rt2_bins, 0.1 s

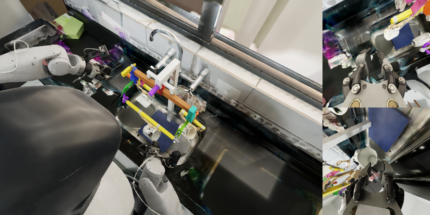R 316 8 40, 56 44 -71, -73 -15 -67, 27. L 415 367 204, 58 -27 -77, -42 -91 0, 19. Camera 149 -174 931, 35 28 -89, 62 -78 0

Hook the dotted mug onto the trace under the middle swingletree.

0 127 127 130 128 128 128 196 128 128 128 128 128 128 215
